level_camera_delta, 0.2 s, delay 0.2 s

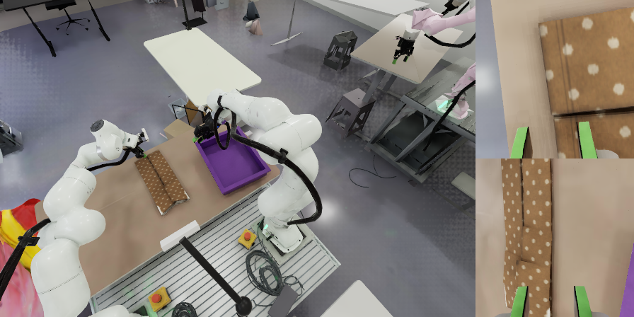R -221 912 763, -68 67 -29, 56 73 39, 36. L -558 1034 767, 19 95 25, 57 10 -81, 35. Camera 1081, 0 82 58, 100 0 0

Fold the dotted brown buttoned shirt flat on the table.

R500500500500500500499 L504509503500500500495
